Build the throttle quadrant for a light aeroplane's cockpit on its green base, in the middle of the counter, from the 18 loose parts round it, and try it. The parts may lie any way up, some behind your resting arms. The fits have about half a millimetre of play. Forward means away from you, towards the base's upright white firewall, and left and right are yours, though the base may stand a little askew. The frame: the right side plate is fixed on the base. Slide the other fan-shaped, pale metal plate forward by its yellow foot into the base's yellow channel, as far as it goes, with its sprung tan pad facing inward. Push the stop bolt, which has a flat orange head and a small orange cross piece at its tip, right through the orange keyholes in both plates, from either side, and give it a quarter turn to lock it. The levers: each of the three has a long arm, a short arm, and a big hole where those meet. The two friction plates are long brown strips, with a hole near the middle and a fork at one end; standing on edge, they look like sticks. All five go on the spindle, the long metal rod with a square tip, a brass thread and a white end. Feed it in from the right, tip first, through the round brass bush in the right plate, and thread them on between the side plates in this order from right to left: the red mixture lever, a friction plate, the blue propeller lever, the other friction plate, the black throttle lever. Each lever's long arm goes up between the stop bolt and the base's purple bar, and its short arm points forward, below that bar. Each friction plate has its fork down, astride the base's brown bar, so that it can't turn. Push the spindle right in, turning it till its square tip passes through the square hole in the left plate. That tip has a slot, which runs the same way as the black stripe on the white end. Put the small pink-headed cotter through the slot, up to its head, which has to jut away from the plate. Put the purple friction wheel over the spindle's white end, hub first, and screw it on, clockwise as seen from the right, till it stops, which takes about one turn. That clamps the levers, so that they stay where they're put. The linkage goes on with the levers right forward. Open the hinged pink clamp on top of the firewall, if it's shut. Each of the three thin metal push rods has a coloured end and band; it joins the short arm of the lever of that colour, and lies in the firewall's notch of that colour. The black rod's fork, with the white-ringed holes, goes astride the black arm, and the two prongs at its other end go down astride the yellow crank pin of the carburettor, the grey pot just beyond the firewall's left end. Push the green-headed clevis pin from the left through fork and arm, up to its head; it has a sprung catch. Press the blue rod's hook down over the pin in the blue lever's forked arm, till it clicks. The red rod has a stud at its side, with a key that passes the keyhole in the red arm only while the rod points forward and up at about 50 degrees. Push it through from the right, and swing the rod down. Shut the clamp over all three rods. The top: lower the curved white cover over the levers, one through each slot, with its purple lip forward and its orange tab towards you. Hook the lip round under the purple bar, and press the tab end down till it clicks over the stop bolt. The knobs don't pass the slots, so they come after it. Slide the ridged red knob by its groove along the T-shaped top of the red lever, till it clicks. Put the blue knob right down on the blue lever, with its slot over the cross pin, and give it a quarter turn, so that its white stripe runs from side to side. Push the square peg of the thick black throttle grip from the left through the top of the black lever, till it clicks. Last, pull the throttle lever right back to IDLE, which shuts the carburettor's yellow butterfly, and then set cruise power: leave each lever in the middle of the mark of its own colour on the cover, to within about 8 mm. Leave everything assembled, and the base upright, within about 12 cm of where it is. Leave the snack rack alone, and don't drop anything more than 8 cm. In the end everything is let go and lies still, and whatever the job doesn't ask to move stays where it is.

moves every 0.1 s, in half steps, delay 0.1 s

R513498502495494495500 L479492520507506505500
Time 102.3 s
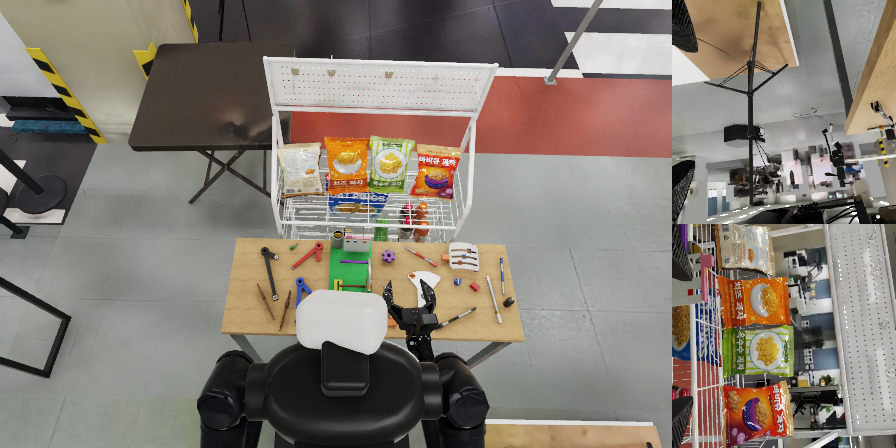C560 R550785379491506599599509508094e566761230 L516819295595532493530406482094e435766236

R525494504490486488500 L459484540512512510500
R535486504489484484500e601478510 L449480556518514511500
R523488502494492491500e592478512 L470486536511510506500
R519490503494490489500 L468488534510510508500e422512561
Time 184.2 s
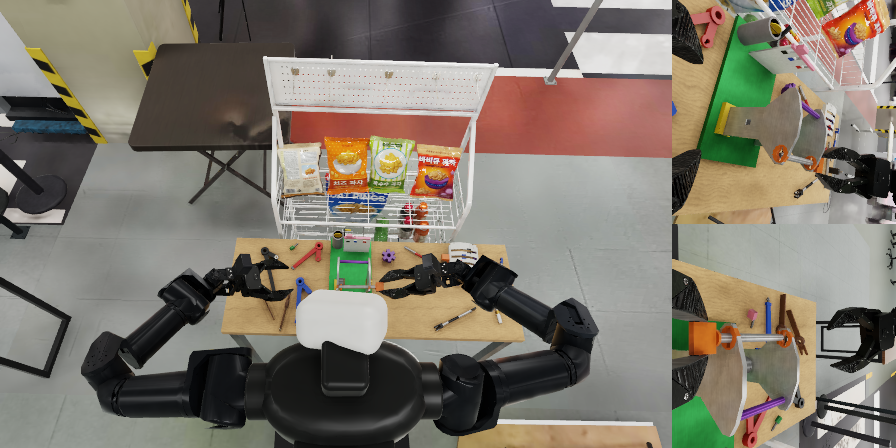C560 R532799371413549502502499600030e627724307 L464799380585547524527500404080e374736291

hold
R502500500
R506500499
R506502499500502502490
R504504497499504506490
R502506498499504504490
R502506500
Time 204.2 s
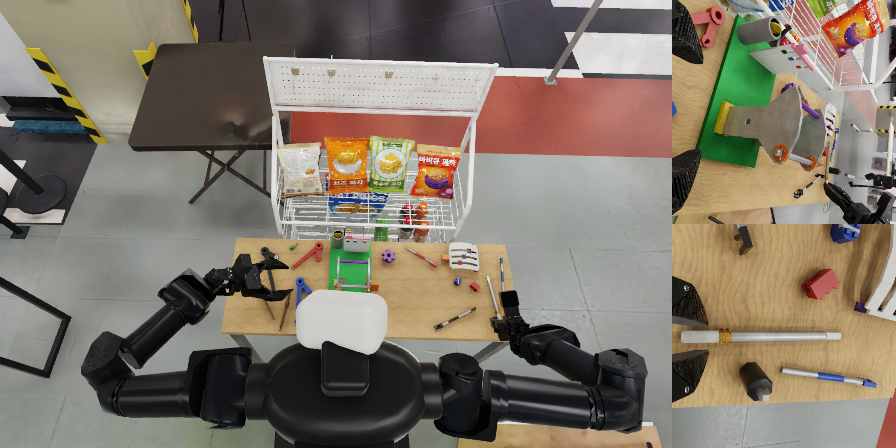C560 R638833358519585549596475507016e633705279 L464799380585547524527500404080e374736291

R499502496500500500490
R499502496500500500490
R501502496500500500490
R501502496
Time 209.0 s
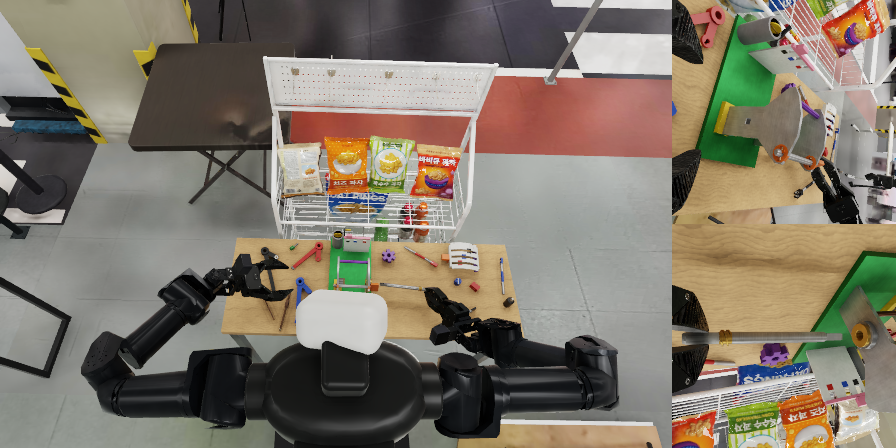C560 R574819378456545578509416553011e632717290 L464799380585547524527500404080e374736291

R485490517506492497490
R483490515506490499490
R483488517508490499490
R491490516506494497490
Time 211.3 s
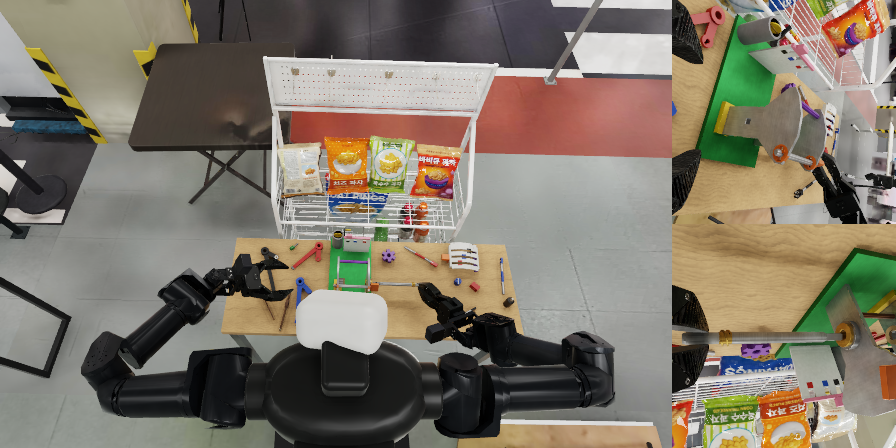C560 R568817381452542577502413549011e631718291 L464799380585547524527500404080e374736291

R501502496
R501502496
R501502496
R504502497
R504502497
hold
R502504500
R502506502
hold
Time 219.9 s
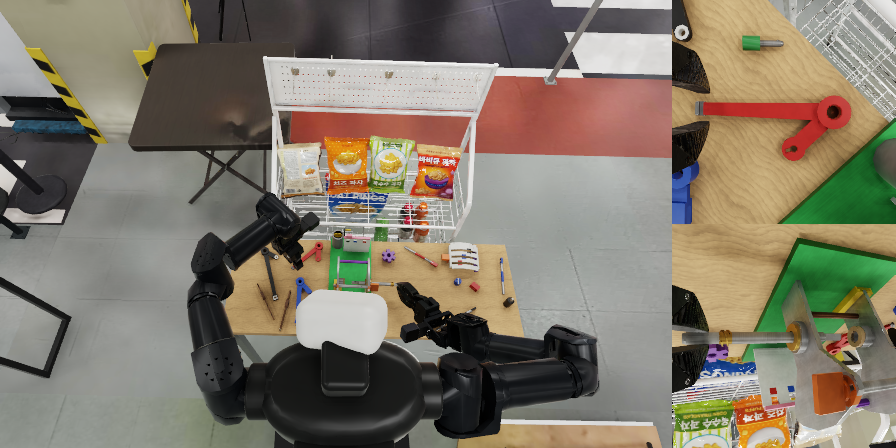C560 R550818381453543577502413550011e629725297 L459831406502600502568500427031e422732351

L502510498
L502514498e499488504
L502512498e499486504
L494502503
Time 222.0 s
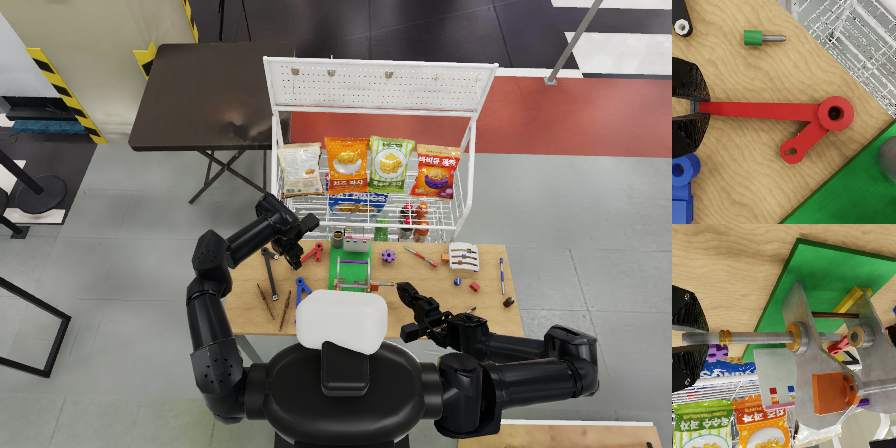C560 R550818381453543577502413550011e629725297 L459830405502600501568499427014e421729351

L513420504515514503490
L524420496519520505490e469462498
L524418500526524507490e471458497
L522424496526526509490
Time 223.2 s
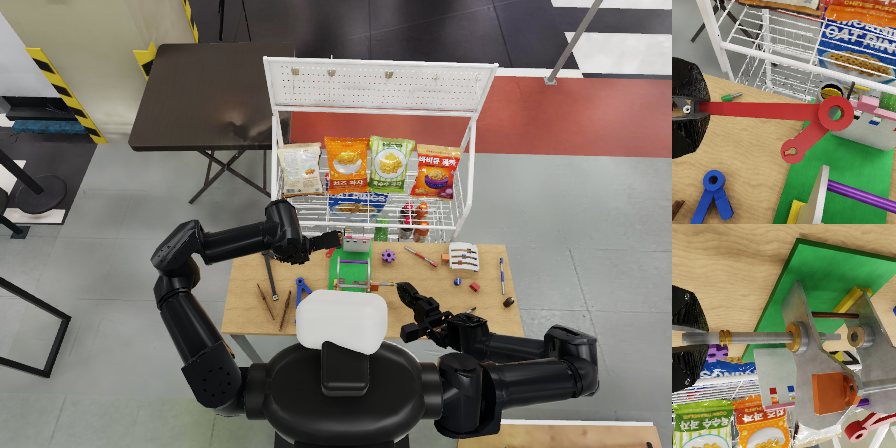C560 R550818381453543577502413550011e629725297 L468792403500589546520545413014e406711348

L507474493522532508490e475446484
L503474493520532509490
L502476491520532509490
L506474491520532509490
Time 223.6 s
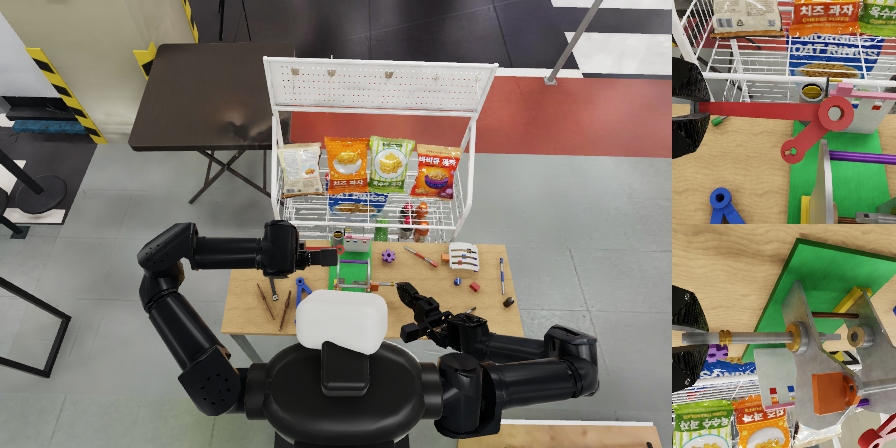C560 R550818381453543577502413550011e629725297 L470787401508581558498558419014e401703345

L506476487520530509490e480456479
L506474489520530509490e482454477
L502476491520532509490
L504476491520532509490
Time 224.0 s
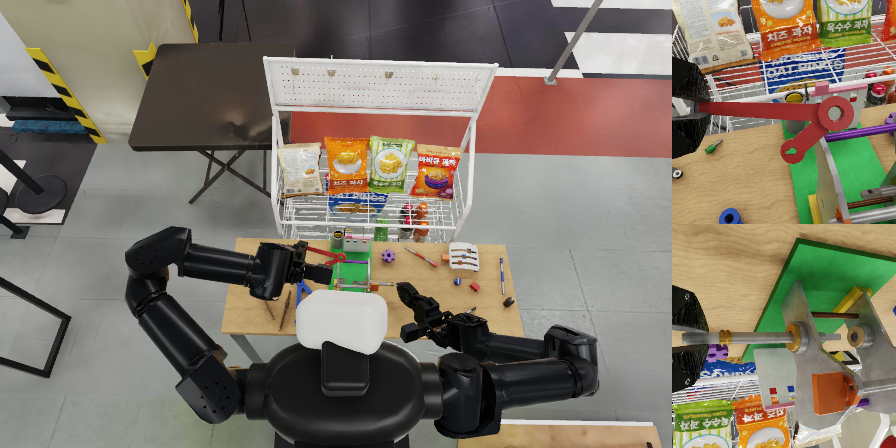C560 R550818381453543577502413550011e629725297 L473781400518573566477569431014e396695340

L502478487518530509490
L504478487520530509490
L502478489520530509490
L502478487518530509490
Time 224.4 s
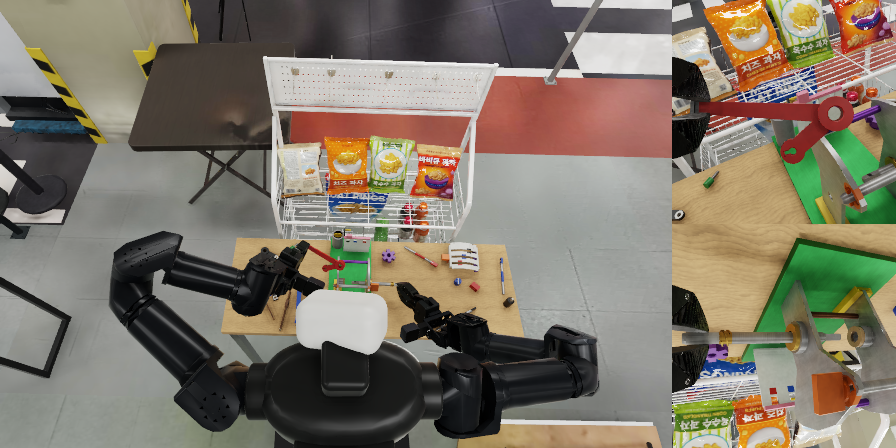C560 R550818381453543577502413550011e629725297 L475775397532563571456576452014e392686334

L500476490518530511490
L502478489520530510490
L502478489520530509490
L502478489518530509490
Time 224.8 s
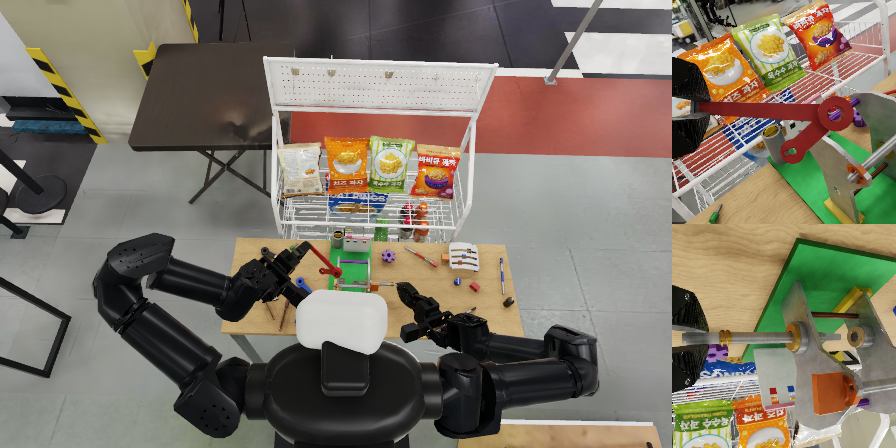C560 R550818381453543577502413550011e629725297 L477770395543555571444578472014e392677329

L501476494520530509490
L501476494521528506490
L501478494523526506490
L505476493525526505490e503488495
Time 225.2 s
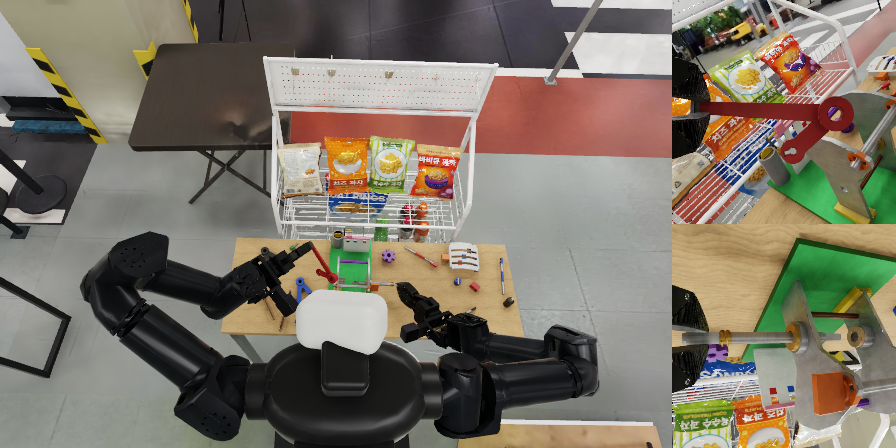C560 R550818381453543577502413550011e629725297 L479765394556547568437578498014e393670325

L507476493525524504490e502496498
L507476493526522499490
L509476494528522499490
L505478495530520497490
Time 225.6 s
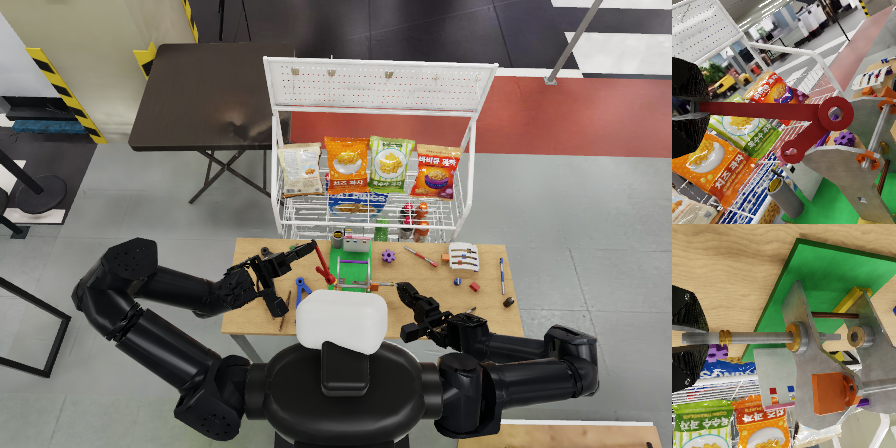C560 R550818381453543577502413550011e629725297 L481759392568534565438575525014e389673321

L507478495530520497490e458562471
L511480492528522499490e474546482
L511476494528522499490
L511474494530522497490
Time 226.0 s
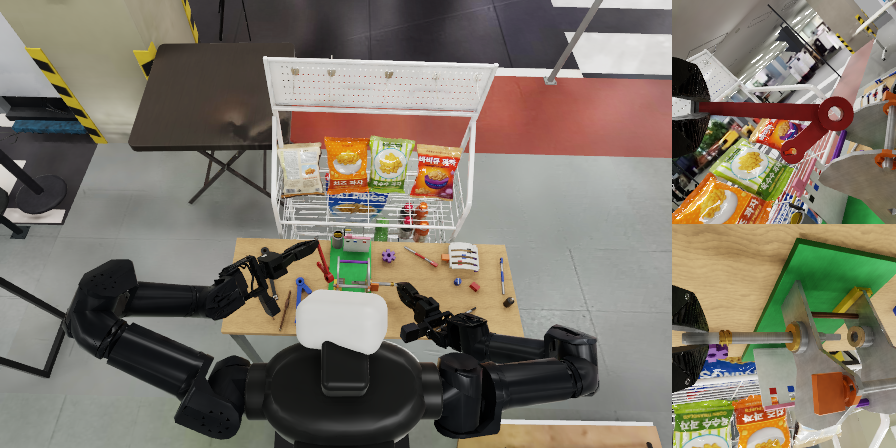C560 R550818381453543577502413550011e629725297 L484753390580518557447566554014e378687315

L511476494530522497490e487538494
L513478494528522499490e484544491
L511474496530522498490
L513474494530522498490
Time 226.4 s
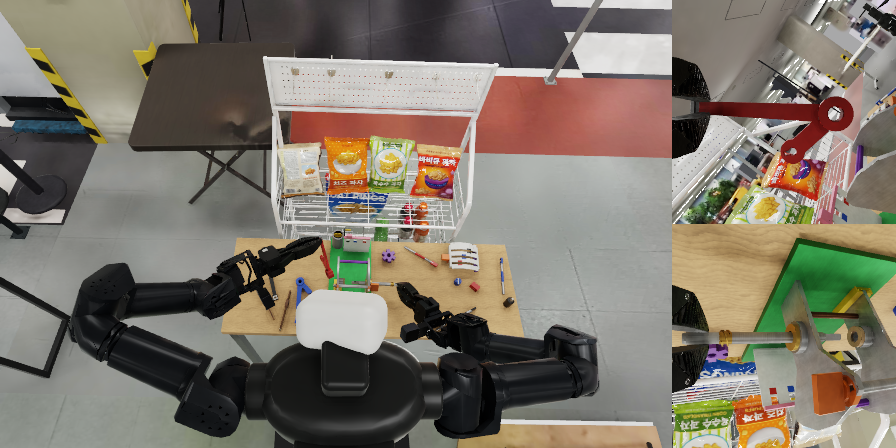C560 R550818381453543577502413550011e629725297 L486748388588506547458554573014e377693315

L513478492528522499490e500530510
L517484491528522499490e501534514
L517488493530522498490
L528502489529524503490
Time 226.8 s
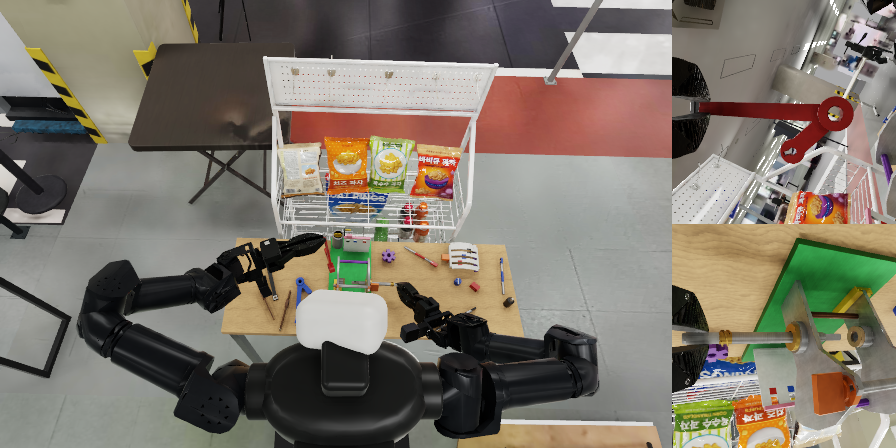C560 R550818381453543577502413550011e629725297 L489743387595496532472537589014e378697319

L534514488527524505490
L543528482525526505490
L549538481524526508490
L551546480522524510490
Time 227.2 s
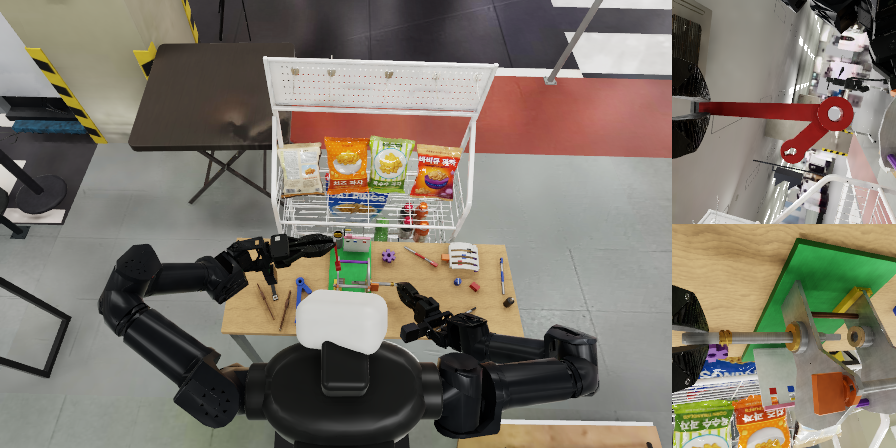C560 R550818381453543577502413550011e629725297 L497746384599494513488517598014e386700330

L550548483522522510490
L537554489516516507490
L526556495507512505490e529542527
L513560502498506502490e522546518
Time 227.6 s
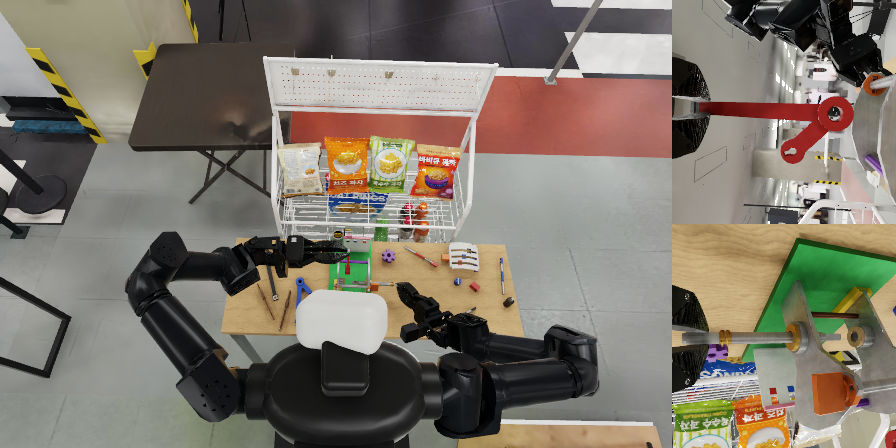C560 R550818381453543577502413550011e629725297 L506756381600499499501503600014e395704340

L505560507494502501490
L499558506494500501490
L499548506494500499490
L499540504494500499490
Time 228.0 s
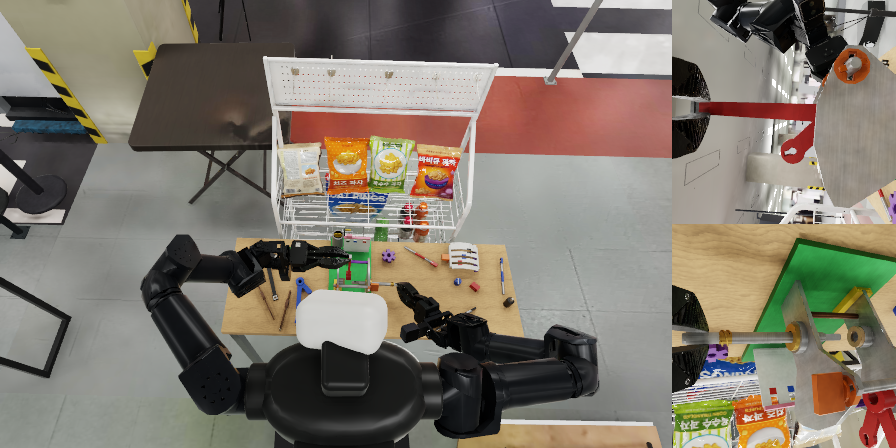C560 R550818381453543577502413550011e629725297 L507768382600500497503506600014e399713344

L500522502
L500516502
L500518502498500500490
L500522500
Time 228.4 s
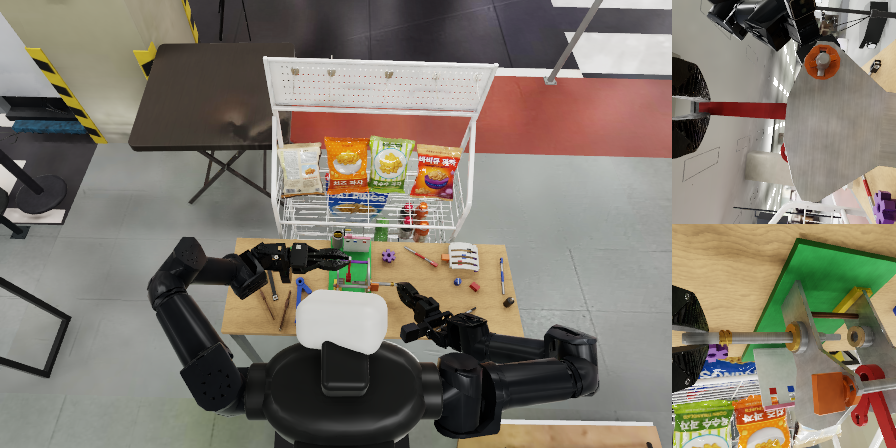C560 R550818381453543577502413550011e629725297 L507773383600500497503508600014e401717344

L500518500
L499516504496500501490
L499516506
L499514506
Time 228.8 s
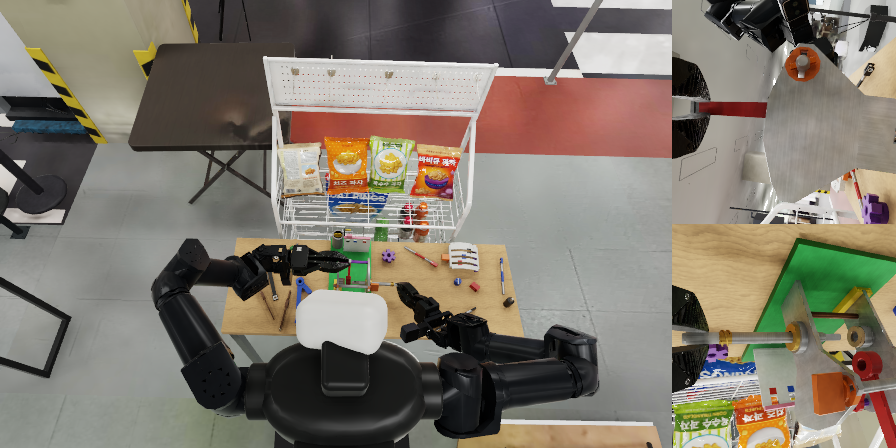C560 R550818381453543577502413550011e629725297 L507776383600500496504510599014e402719345

L499510504
L498504502
hold
hold
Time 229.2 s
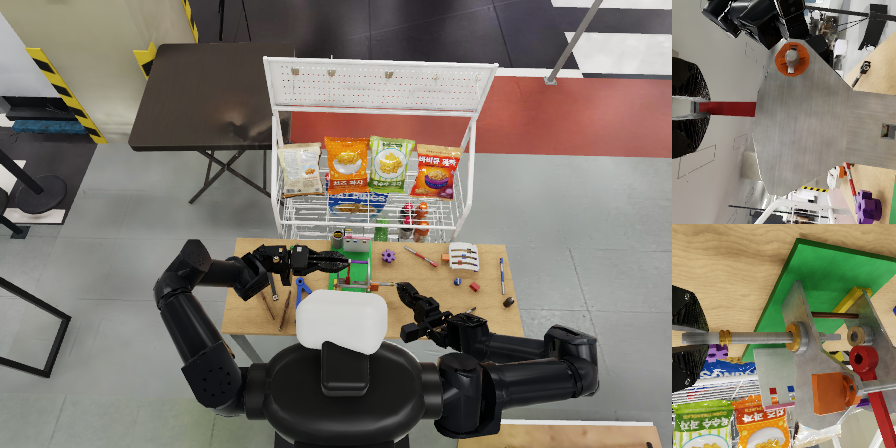C560 R550818381453543577502413550011e629725297 L507778384600500497503510599014e403721345

hold
L501510508492500499490
L501520518486500499490
L502526522484502501490
L500526522484502501490
L501514514492500499490
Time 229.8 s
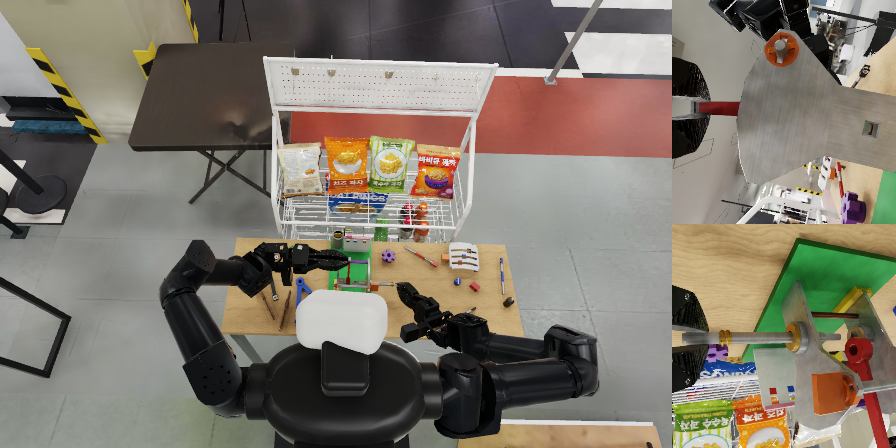C560 R550818381453543577502413550011e629725297 L507781387600499496504520598014e405724346

L502514510492500499490
L500516512490500500490
L501516514490500500490
L501510506
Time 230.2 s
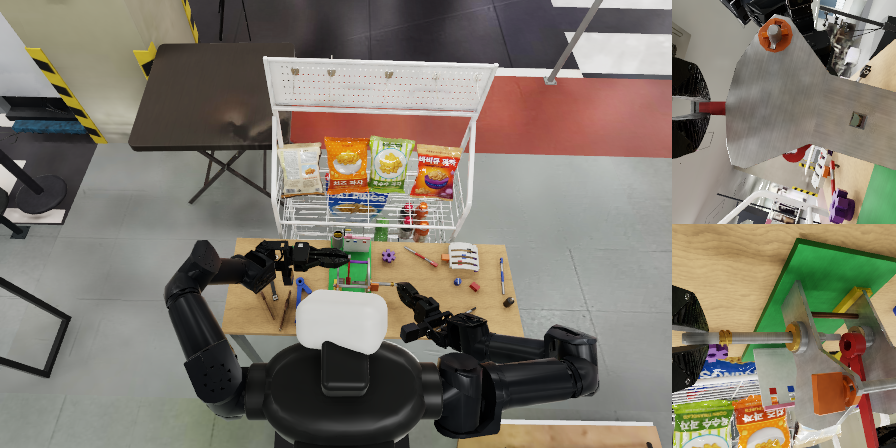C560 R550818381453543577502413550011e629725297 L507784390600499496504527596014e408726347

L501508506496500501490
L501510508494502501490
L501512508494502501490
L501512508494500501490
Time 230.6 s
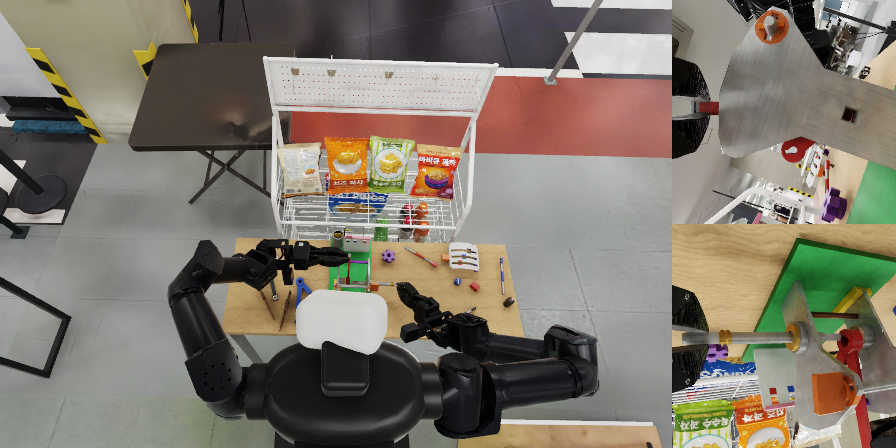C560 R550818381453543577502413550011e629725297 L508786392600499495505530595014e409728347

L499512506494500499490
L500506502
L500504500
hold
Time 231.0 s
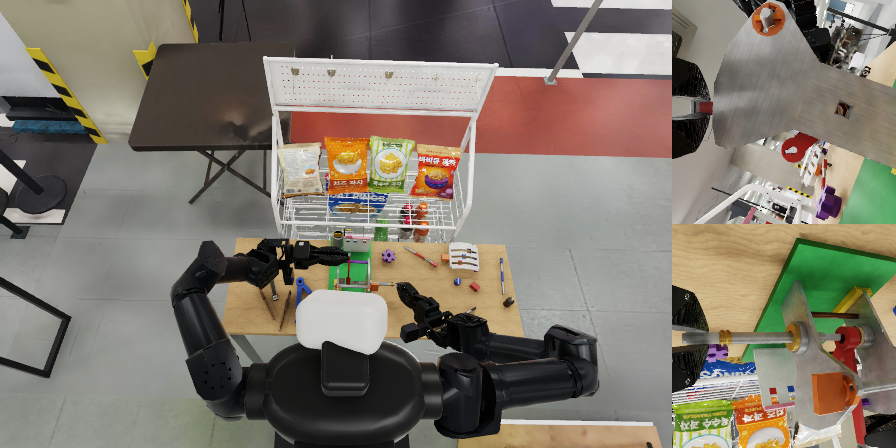C560 R550818381453543577502413550011e629725297 L508787393600498496505533594014e411729347

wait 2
L501502496
L501504494
L501504494
L499502496
hold
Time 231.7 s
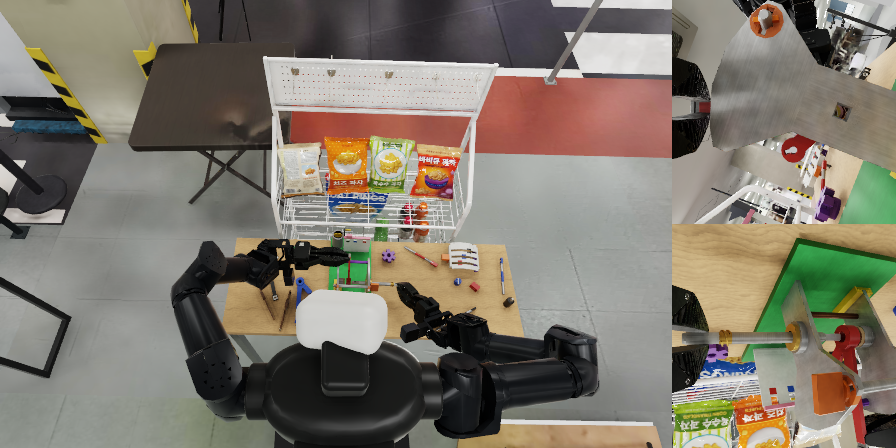C560 R550818381453543577502413550011e629725297 L508788393600498495505533594014e411729347

hold
hold
R494500501
R488500502
R490500500
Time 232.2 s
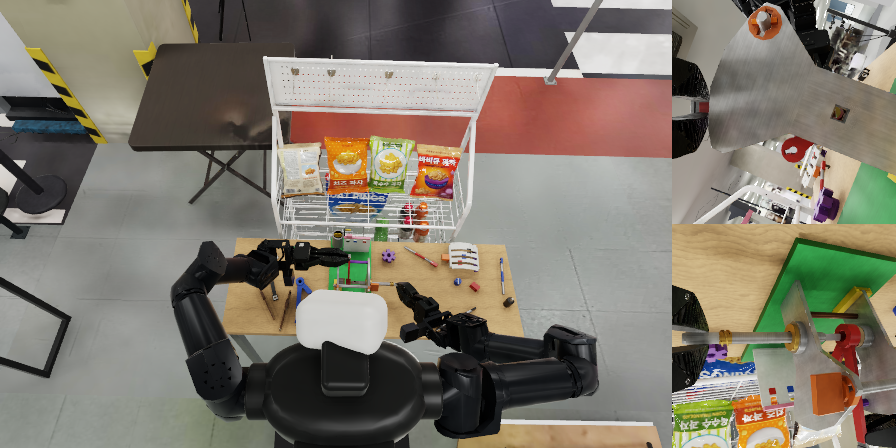C560 R550818381453543577502413549011e629726298 L508788393600498495505534594014e411729347

R490500500
R488500500
R490498500
R492500499
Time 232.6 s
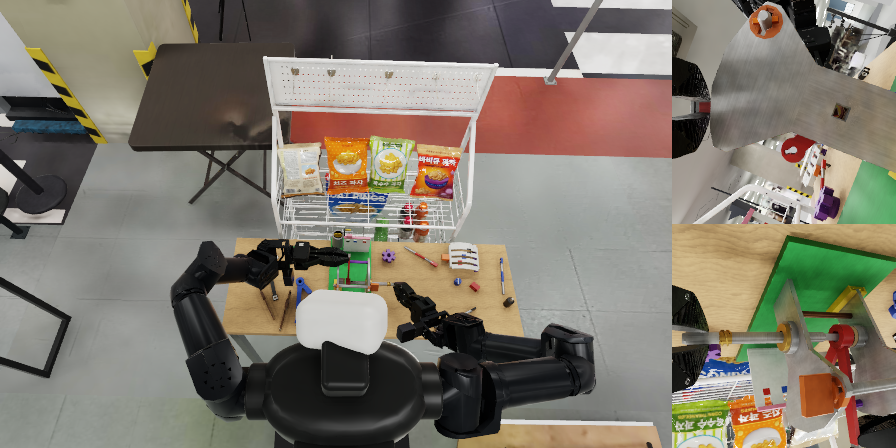C560 R548818382453543577502413549011e629727299 L508788393600498496505533594014e410729347

R488500500
R490500500
hold
hold
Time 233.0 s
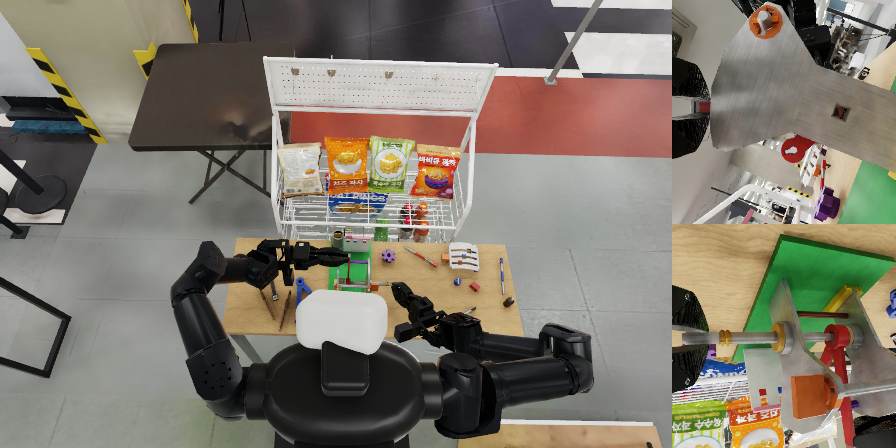C560 R546818382453543577502413549011e628728299 L508788393600498496505533594014e410729347

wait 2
L500502500500500500514
L500502500500500500510
L500500500500500500508
hold
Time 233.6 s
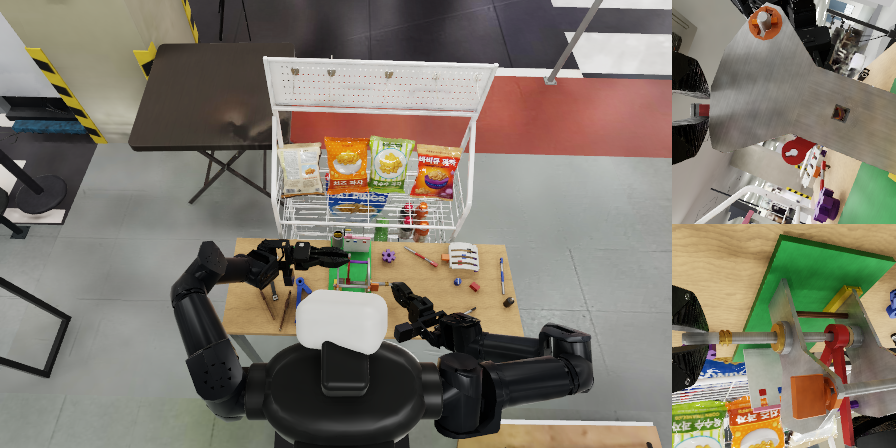C560 R546818382453543577502413550011e628728299 L508788393600498495505533594021e411729347

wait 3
R498500500 L494502501
R496500501 L488502502
R496500501 L484502503
R496500501 L484502503
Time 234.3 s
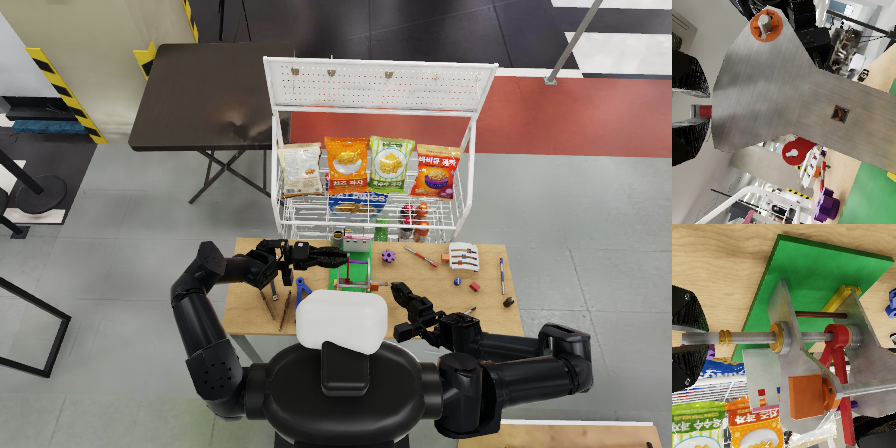C560 R545818382453543577502413550011e628728299 L506788392600498495505533594022e410729347

L484502503
R498500500 L484502503
R496500501 L482502503
R496500501 L484502503
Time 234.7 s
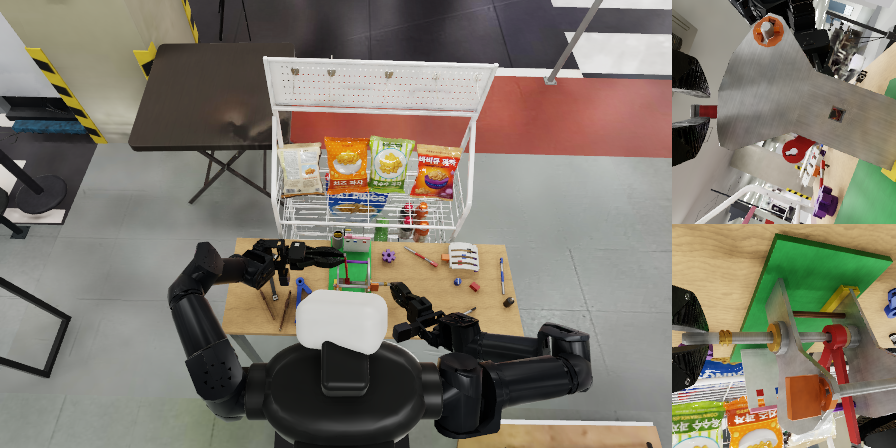C560 R545818382453543577502413550011e628728300 L504788392600498495506533594022e409729346

R498500500 L487502505
R498500500 L487500505
R496500501 L484502503
R496500501 L482502503
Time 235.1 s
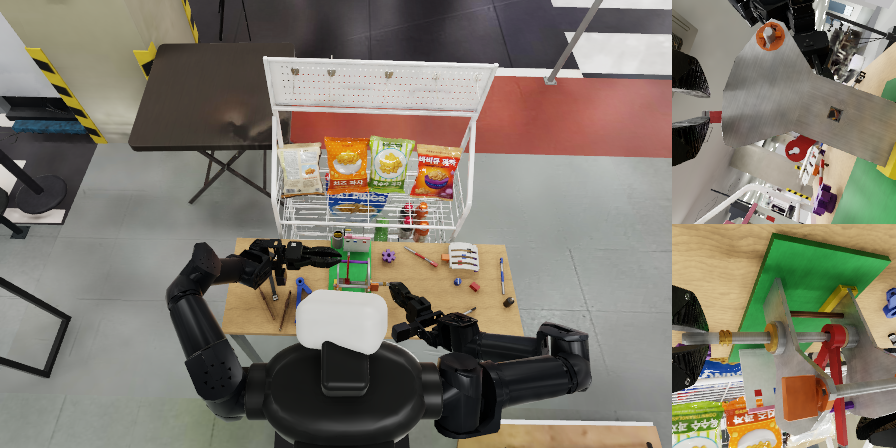C560 R544818382453543577502413550011e628729300 L501788393600498495506533594022e408729346

R496500501 L482500503
R496500501 L485502505
L485502505
R498500500 L487500505
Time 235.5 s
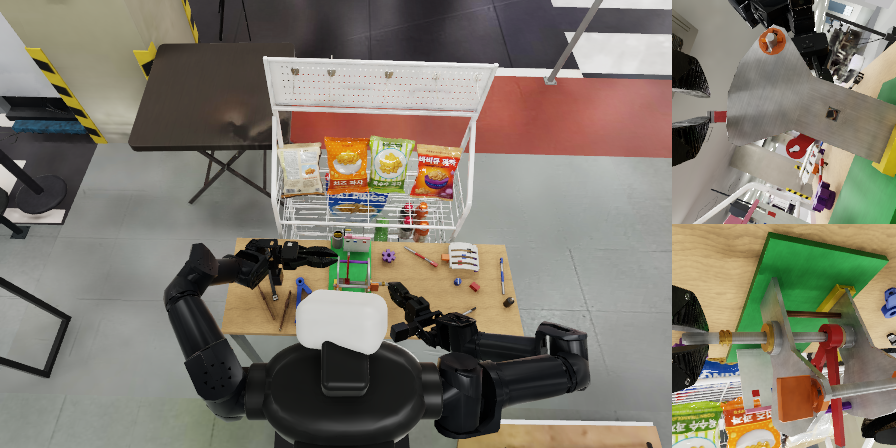C560 R543818382453543577502413550011e627729301 L498788393600498495506533594022e406729345

R492500501 L492500503
R488500500 L496500503
R492498499
R492500501
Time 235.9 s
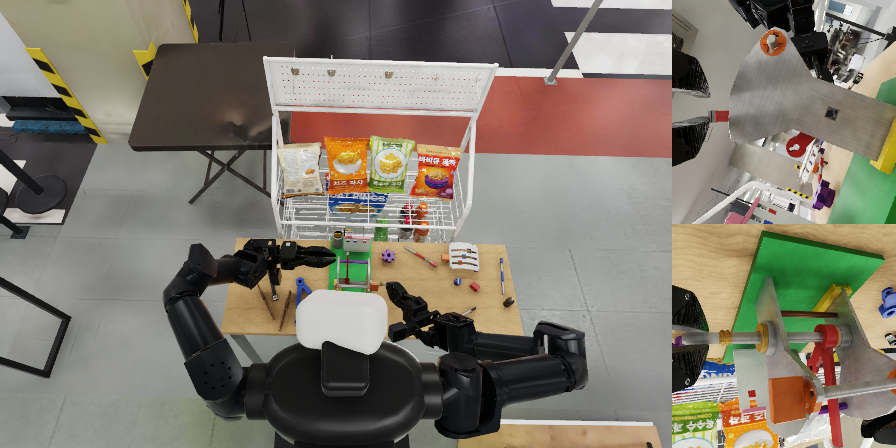C560 R541818382453543577502413550011e627730301 L497788393600498495505533594022e406729345

R488500500
R492500499
hold
hold
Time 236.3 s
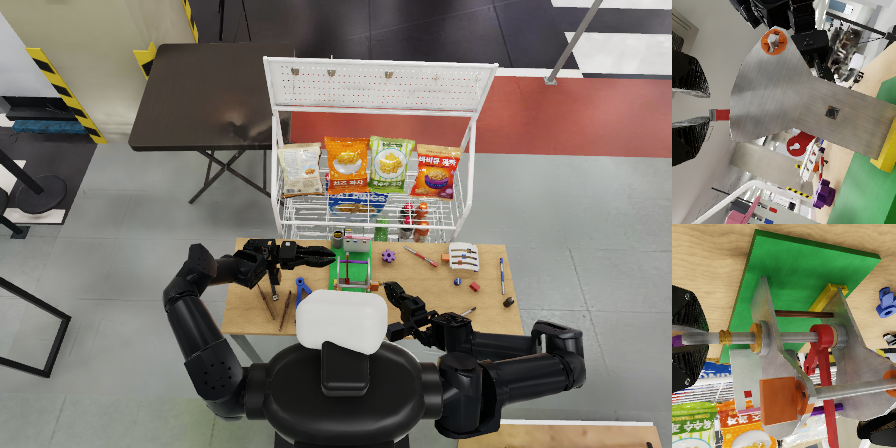C560 R540818382453543577502413550011e626731302 L496788393600498495505533594022e406729345

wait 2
R506500499
R510500500
R512500500
R500500500
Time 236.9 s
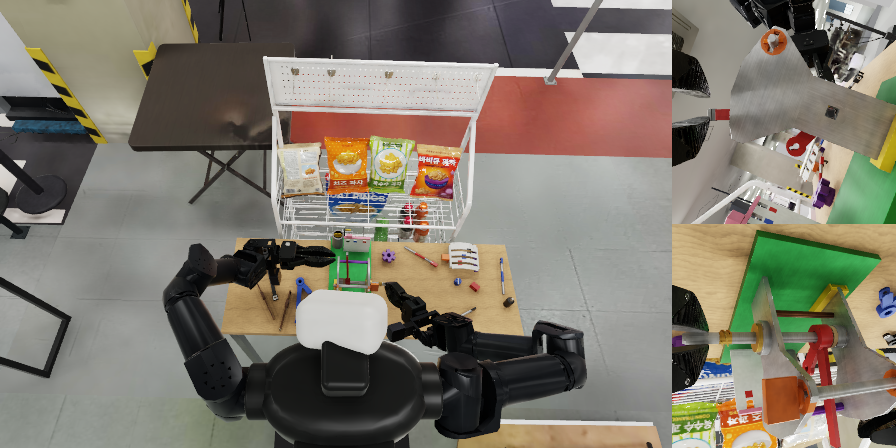C560 R540818382453543577503413550011e627730302 L496788393600498495505533594022e406729345

R500500500
hold
hold
R502500502
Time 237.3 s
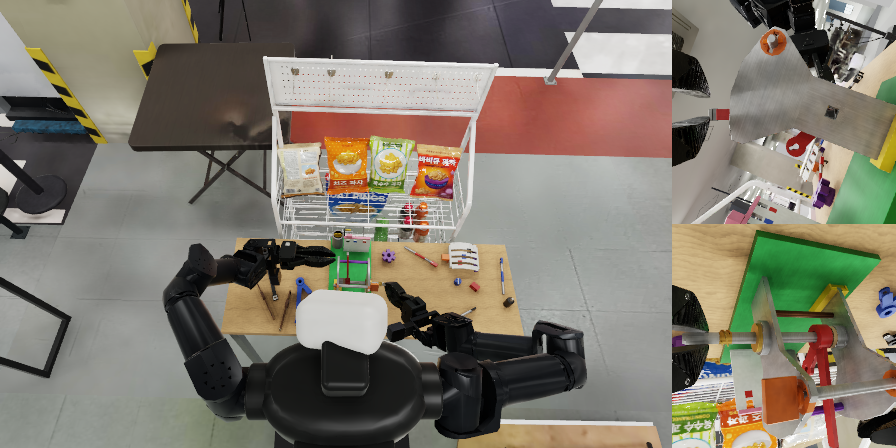C560 R540818382453543577503413550011e627731302 L496788393600498495505533594022e406729345

R500502502
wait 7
R508500501
R514500501 L502500498
R514500501
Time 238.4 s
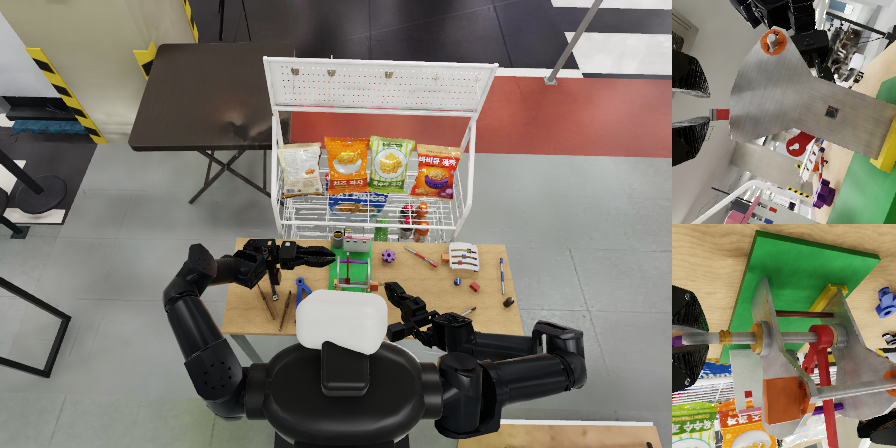C560 R540818382452543577503413550011e627730302 L496788393600498495505533594022e406729345

R514500501
R516500501
R516500501
R516500501
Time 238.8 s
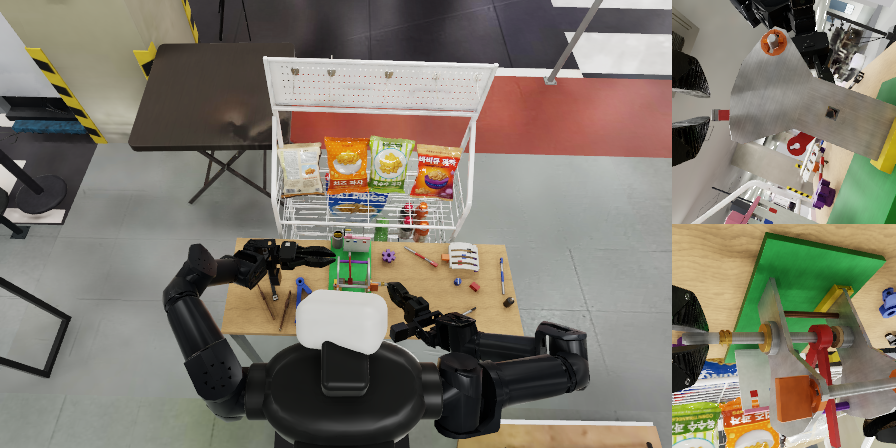C560 R543818382452543577503413550011e627729300 L497788393600498495505533594022e406729345

R516500501
R514500501
R516500501
R518500501
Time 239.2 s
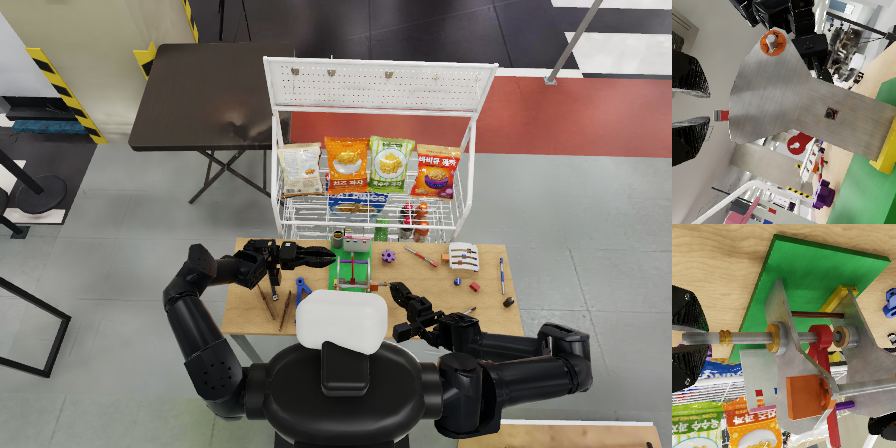C560 R545818381452543577503413550011e628728300 L497788393600498495505533594022e406729345

R516500501
R514500501
R516500501
R516500501
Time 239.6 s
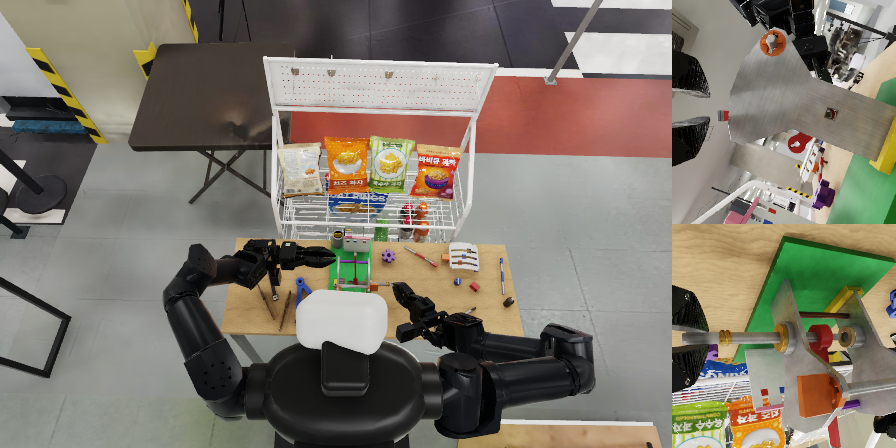C560 R547818381452543577503413550011e629727299 L497788393600498495505533594022e406729345

R516500501
R518500501
R516500501
R510500500
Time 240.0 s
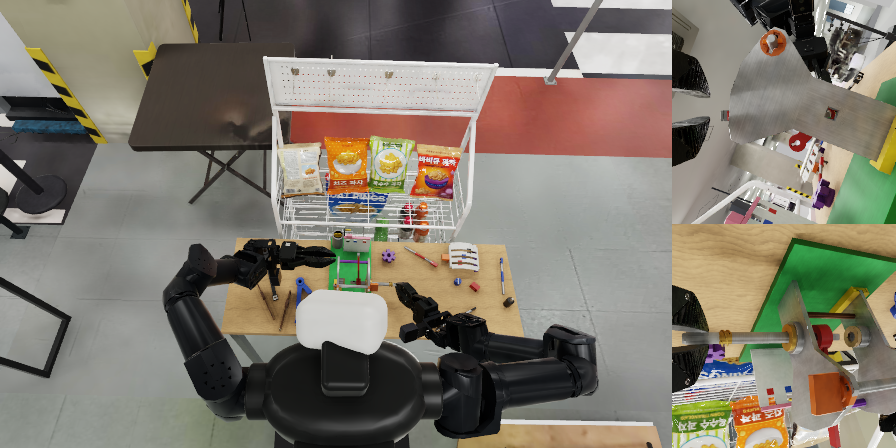C560 R550818381452543577503413550011e629726298 L497788393600498495505533594022e406729344

R506500501
R504500501
R504500501
R504500501
R504500501
R504500501
R504500501
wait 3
L489500484486496492500
L480498467474492482500
L476502458467490478500
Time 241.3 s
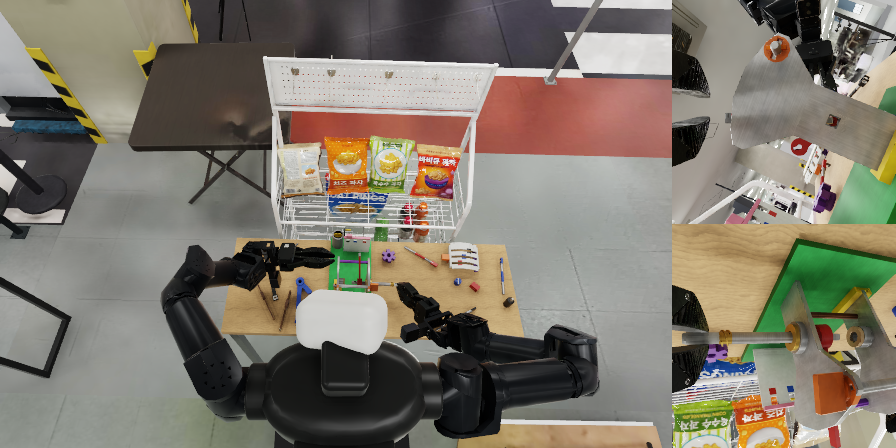C560 R550818381453543577503413550011e629725297 L495787391600494498505539592022e404730343

L478500457467490478500
L478500459469490477500
L478500459469490477500
L478500459467490478500
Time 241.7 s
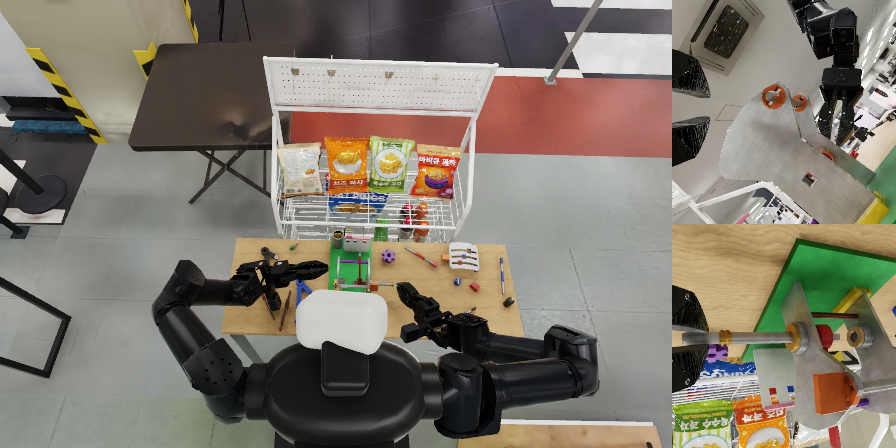C560 R550818381453543577503413550011e629725297 L490787383597479508506557582022e398734337

L476498460467490478500
L477498462469490477500e469524455
L477500466469488477500e471524453
L478500471467488478500
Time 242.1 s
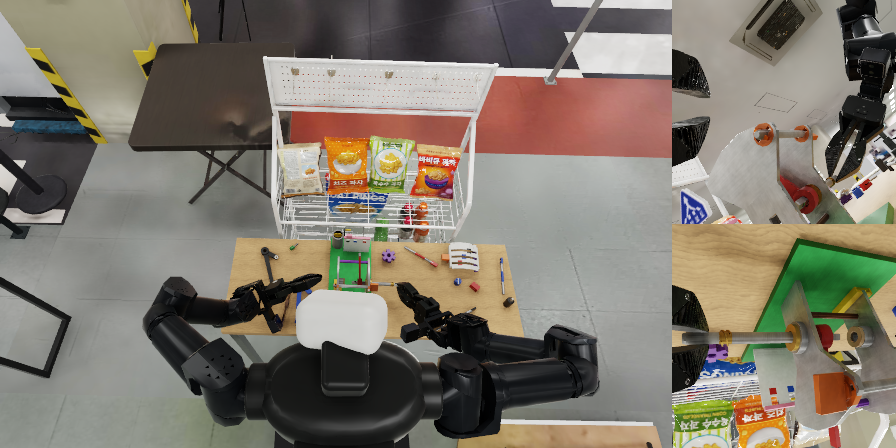C560 R550818381453543577503413550011e629725297 L484787374591466524511575565022e392738328

L481498475467490478500
L480498481469490477500
L481500487469490477500
L484500491470490479500e485518462
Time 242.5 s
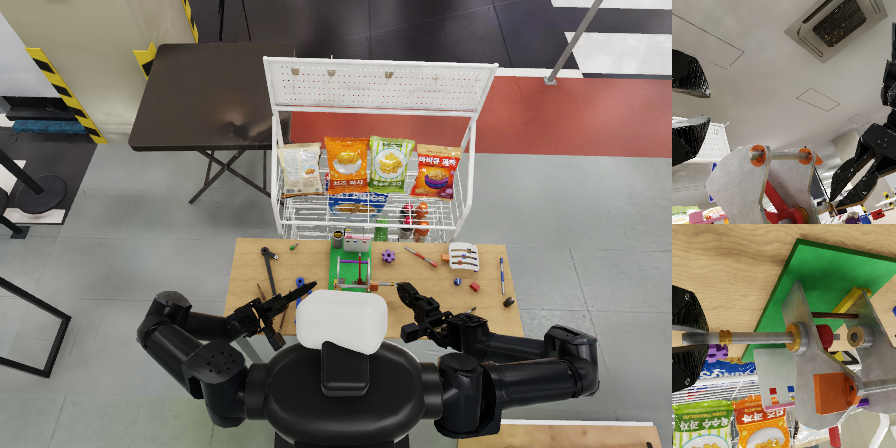C560 R550818381453543577503413550011e629725297 L480787371584459537519585550022e389741323

L484500493470490479500e484518458
L482500493469488477500
L483498495469488477500
L482500493469490477500
